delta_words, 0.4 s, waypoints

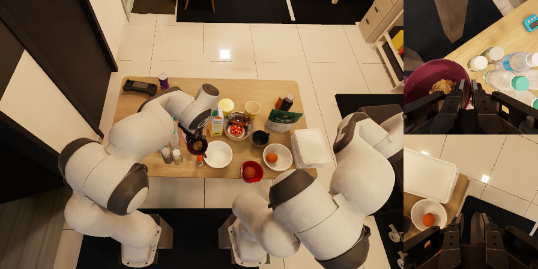R 623 892 340, 1 100 1, 37 0 -93, 26. L -39 981 477, -26 96 -14, -79 -12 61, 9. Camera 1257, 2 89 45, 100 -2 0

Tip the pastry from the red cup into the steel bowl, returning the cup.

R right 0 tipaway 0 open 1 L right 60 down 6 away 28 tipaway 3 cw 7 tipleft 2 close 9
